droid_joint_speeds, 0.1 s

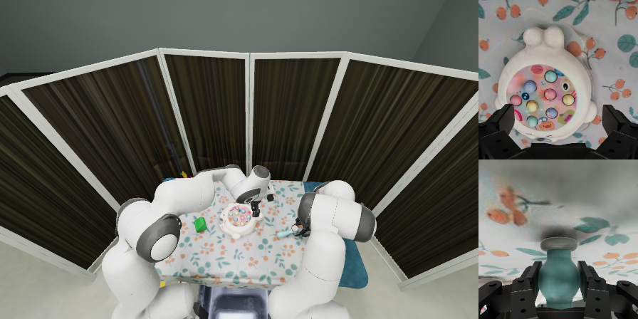R joints -13 30 -16 -125 45 107 -29, 409 -332 39, -16 74 -65, -98 -21 -1, 35. L joints 17 16 -58 -120 26 125 -25, 459 -80 200, 8 11 -99, -96 -25 -10, 85. Camera -96 -54 1139, 70 4 -72, 3 -100 -3

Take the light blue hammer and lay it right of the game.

[-0.01, 0.02, 0.01, 0.01, 0.01, 0.00, -0.03, 0.93, 0.00, 0.00, 0.00, -0.01, 0.00, 0.00, 0.00, 0.00]
